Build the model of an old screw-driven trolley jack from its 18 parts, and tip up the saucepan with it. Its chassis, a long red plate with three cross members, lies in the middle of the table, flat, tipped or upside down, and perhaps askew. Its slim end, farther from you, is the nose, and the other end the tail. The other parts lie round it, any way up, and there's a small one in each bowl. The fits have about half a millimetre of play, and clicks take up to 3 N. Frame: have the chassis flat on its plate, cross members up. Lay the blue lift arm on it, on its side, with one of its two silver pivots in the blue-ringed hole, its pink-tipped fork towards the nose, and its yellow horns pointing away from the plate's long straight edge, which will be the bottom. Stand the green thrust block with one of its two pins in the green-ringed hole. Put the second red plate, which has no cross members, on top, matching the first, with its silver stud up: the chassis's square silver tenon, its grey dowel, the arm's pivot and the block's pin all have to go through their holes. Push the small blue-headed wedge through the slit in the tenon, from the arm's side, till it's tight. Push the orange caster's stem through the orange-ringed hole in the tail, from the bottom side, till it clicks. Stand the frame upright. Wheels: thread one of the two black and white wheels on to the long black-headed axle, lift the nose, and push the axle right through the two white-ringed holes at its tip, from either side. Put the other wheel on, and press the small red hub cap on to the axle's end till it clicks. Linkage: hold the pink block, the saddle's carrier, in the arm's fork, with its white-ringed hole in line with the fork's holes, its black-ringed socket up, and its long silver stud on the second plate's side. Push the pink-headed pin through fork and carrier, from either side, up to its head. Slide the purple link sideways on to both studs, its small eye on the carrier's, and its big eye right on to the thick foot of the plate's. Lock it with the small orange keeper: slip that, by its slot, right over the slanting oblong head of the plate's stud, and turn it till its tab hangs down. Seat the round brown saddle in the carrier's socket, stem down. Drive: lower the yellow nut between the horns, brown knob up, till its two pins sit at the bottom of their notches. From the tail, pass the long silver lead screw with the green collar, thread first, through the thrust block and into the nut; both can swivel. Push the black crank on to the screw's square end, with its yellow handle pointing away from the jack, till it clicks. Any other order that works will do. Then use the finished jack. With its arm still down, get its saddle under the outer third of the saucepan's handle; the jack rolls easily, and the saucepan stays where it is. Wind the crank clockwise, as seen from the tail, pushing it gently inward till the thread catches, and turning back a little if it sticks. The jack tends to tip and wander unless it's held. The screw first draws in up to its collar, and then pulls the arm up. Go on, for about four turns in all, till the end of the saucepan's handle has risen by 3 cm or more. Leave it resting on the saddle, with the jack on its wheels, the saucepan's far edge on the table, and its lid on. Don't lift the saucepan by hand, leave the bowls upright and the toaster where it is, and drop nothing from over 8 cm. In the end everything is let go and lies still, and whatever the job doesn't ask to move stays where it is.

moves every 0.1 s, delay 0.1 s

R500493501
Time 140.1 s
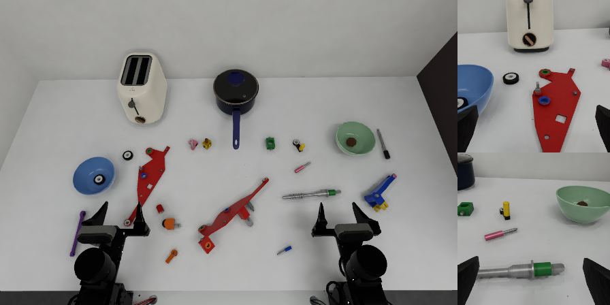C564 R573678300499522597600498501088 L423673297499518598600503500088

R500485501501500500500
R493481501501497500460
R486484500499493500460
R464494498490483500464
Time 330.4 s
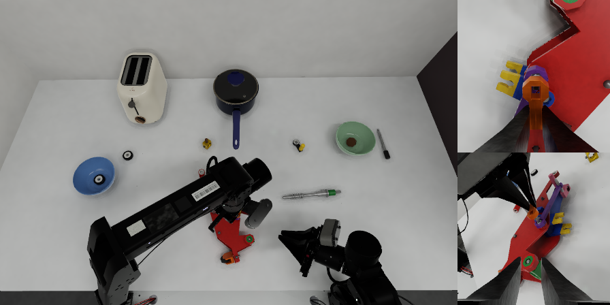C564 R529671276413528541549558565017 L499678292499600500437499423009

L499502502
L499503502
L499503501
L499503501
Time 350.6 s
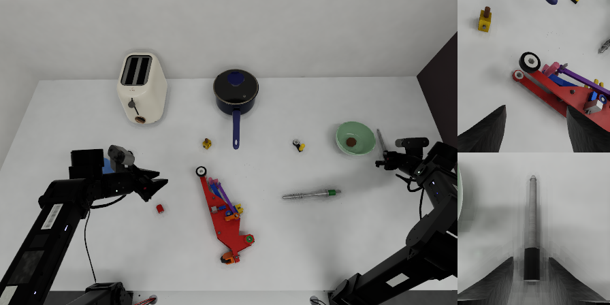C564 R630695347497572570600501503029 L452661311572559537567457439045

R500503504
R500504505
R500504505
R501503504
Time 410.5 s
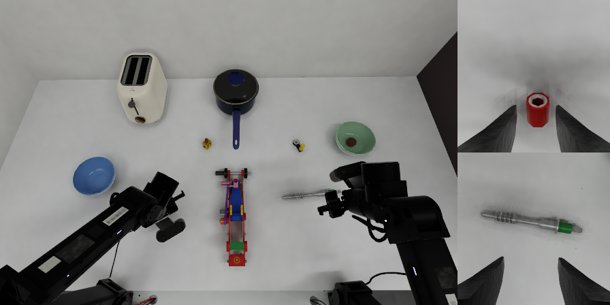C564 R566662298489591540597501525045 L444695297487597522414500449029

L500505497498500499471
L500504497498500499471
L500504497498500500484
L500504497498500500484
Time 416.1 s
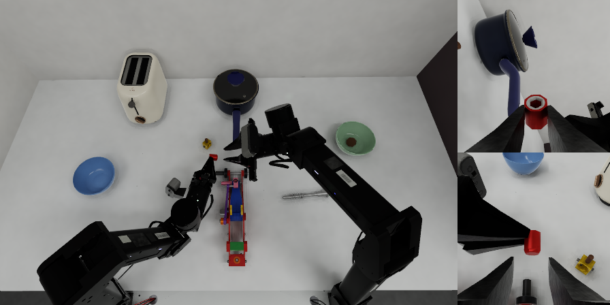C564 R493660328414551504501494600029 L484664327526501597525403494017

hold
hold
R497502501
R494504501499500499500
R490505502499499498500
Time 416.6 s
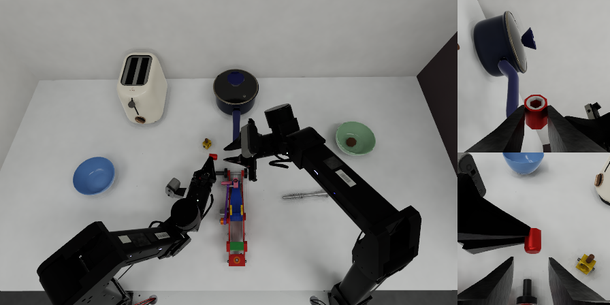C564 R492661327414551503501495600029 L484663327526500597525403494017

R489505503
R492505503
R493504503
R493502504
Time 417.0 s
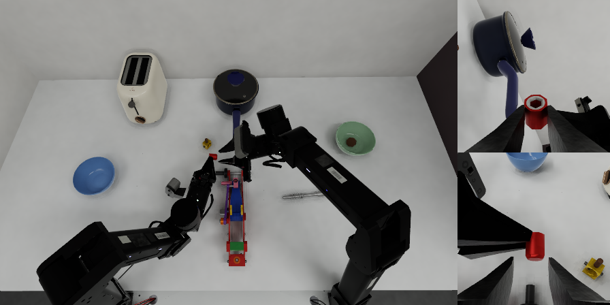C564 R488664327415552501499497600029 L484663327526500597525403494017

R493502504
R495502504
R495502504
R494501503
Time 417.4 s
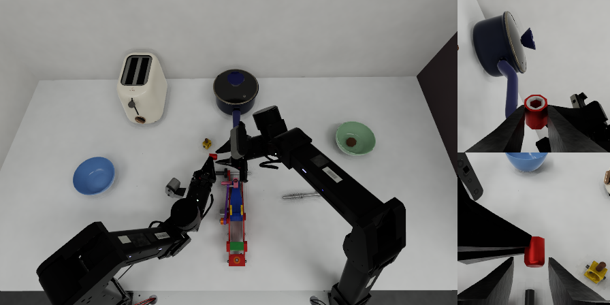C564 R487665327415552501499497600029 L484663327526500597525403494017

R496501503501501499471
R498500503501501499471
R499499501500500500483
R499499502500501500484
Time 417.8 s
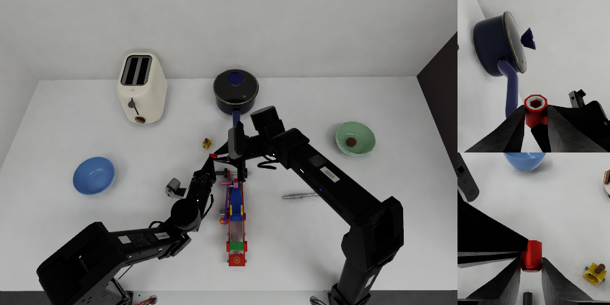C564 R485665328415553501500496600017 L484663327525500597525403494017

R499499501501501500484
hold
hold
hold
hold
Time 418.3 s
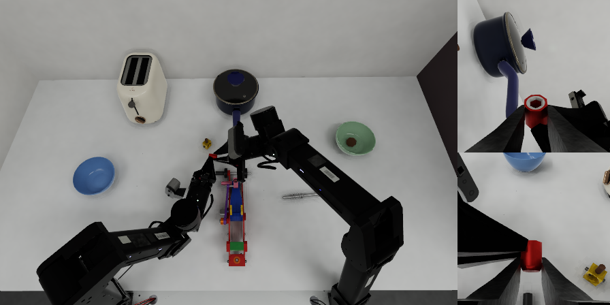C564 R485665328415553502500497600017 L484663327525500597525403494017

hold
L501500500500501500514
L501500500500501500509
L501500500500501500506
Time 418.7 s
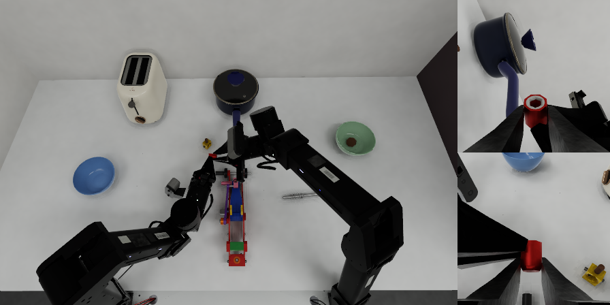C564 R485666328415553503501496600017 L484663327526500597525403494022

hold
hold
hold
hold
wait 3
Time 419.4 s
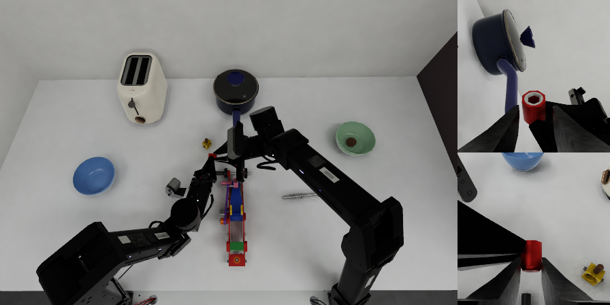C564 R485665328415553503500496600017 L484663327526500596525403493025

hold
R501500500 L498501492
R502499500 L496501484
R503498500 L493501478499502506505
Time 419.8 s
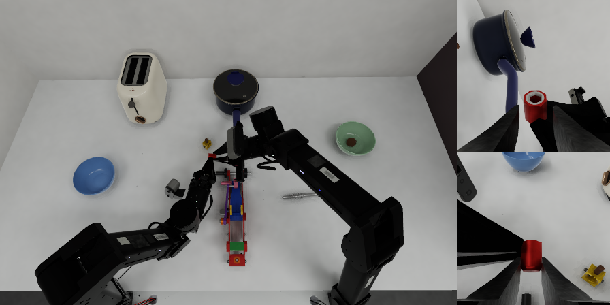C564 R485665328415553502500496600017 L484663325526500596525403493025

R504498499 L492501475499504512505
R514497500499501498490 L492506481499509527500
R524496500499502497490 L493512488499513539500
R543508500497503493490 L495517494498517546500
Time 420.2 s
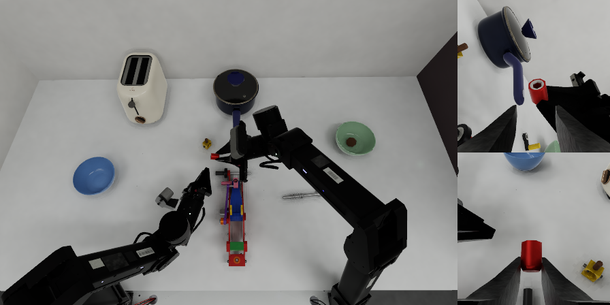C564 R490664328416554503501496600017 L480662317535508593548413489029

R555519499496503491490 L495521497497519548500
R561535498494503489490 L496521500497523547500
R559542497493502490490 L496520502498525546500
R550549497493499491490 L496521504498529543500
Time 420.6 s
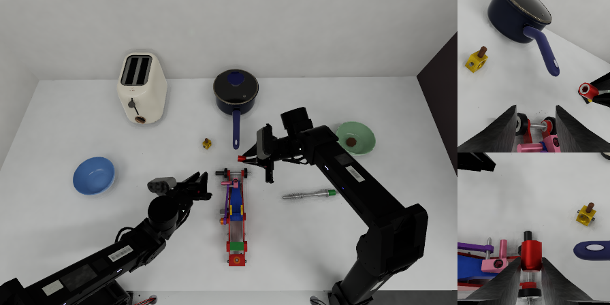C564 R509672328422562504506501600017 L478667317545532583581446476029

R543554498493497492490 L496522505497532540500
R521552497493494494490 L497523507497537534500
R502544496495492496490 L498524507497541530500
R491528497497494498490 L499524508500546521500
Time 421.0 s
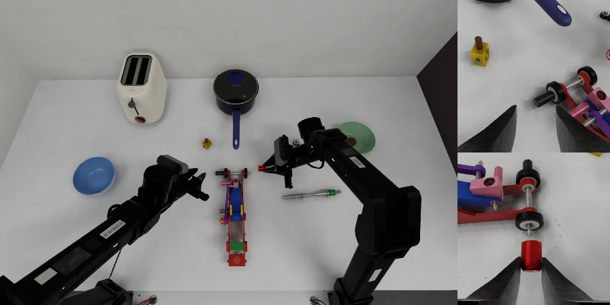C564 R523690328427568496503510599017 L476674321554559560581485443029

R490517499 L501524508501549514500
R494508501 L506525508504549503500
R498506500 L510524507506549495500
R501506499 L516521503507541490500
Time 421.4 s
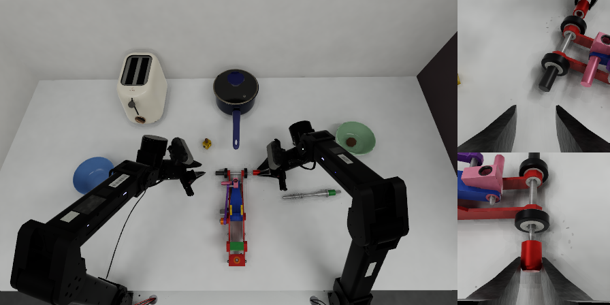C564 R519694328428569492498509600017 L477685327573566519529495404029

R501506499 L521517499507532487500
R501506499 L520512497504518491500
R501505499 L517508496501508495500
R501503499 L511502498499503497500
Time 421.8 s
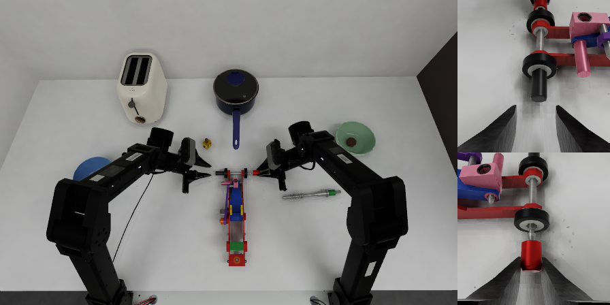C564 R519695328428569492499510599017 L482691327582558503503500400029

R501502499 L505500500
hold
hold
hold
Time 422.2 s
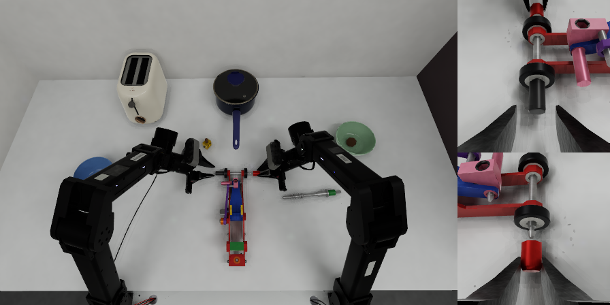C564 R520696328428569492499511599017 L484691327582557501501501400029

hold
hold
hold
hold
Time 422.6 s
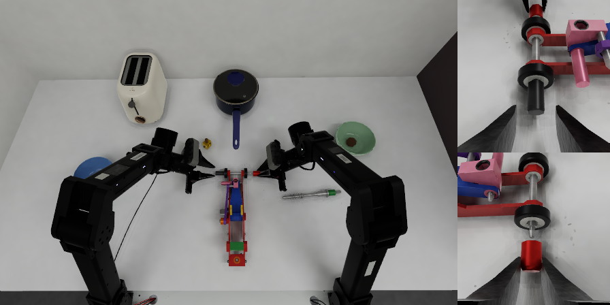C564 R520696327428569491499511599017 L485691327583556500501499400029

hold
L504502499
L507504500
L509506500
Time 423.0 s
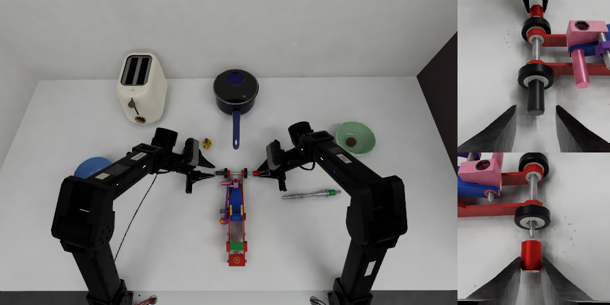C564 R520696327428569491499511599017 L485691327583556500501499400029

L509507499
L508506500
L507507500
L503506500
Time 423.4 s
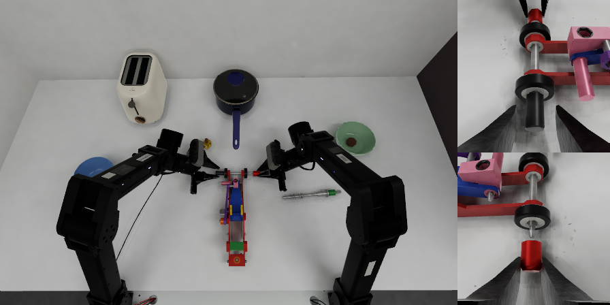C564 R520696327428569491499511599017 L489693327584555499500498400029

L503506500
L505507500
L504506500
L502504500501500502471
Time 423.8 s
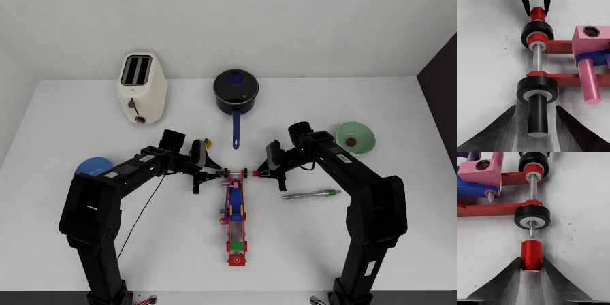C564 R520696327428569491499511599017 L490694327584555500501498400029

L500503500501499502471
L499503500501499501485
L499503500501499501487
L499503500501500502487
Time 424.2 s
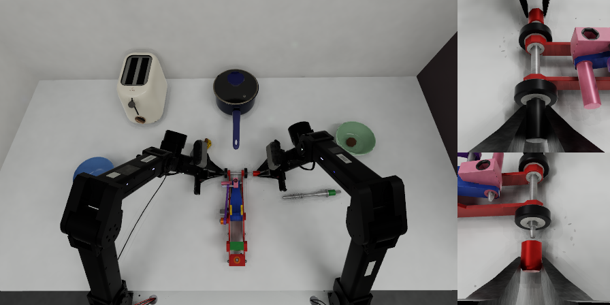C564 R520696327428569491499511599017 L491694327584554500501499400014

L499503500501500502487
L499503500
L499502500
L498502500
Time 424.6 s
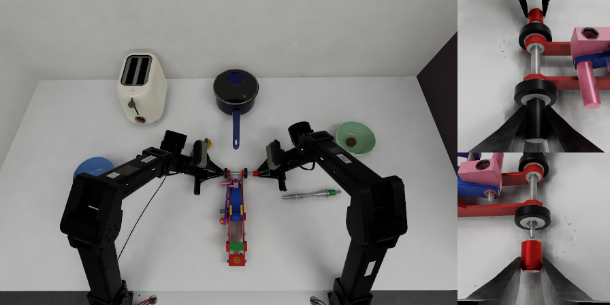C564 R520696327428569491499511599017 L491694327584555500500499400014

L499502500
L499502500
L499502500
L499502500
L499502500
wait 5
R499499500499500500490
R498499500498501500490
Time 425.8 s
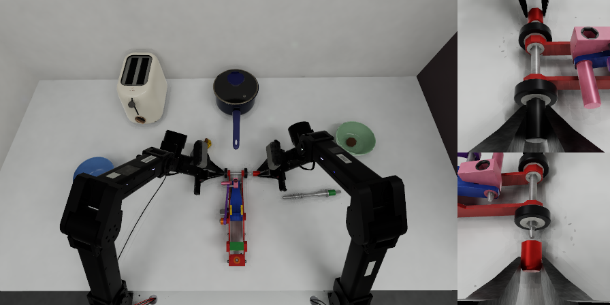C564 R520696327429569491499512599017 L491694327583555500500500400014

R498499500
R498499501498501501490
R497499501
R496498500
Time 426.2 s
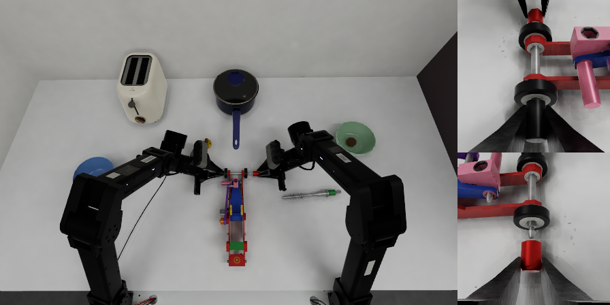C564 R520696327429569491500514599017 L491694327583555500500500400014

R495497500
R494497500
R494498501
R495498501
